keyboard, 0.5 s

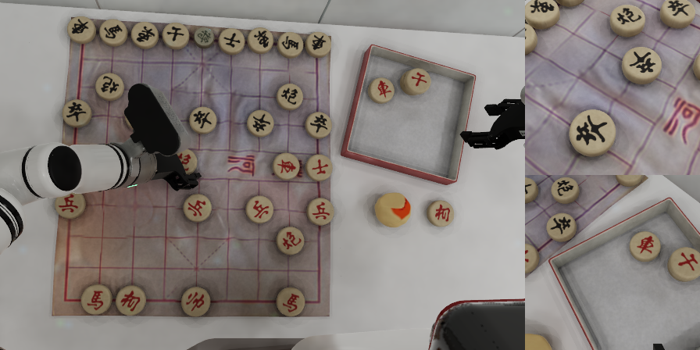R 440 757 222, -26 93 25, 70 0 72, 57. L -34 849 168, 37 90 22, 51 0 -86, 57. Camera 870, 11 98 17, 99 -11 0

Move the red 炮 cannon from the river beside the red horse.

L> x19
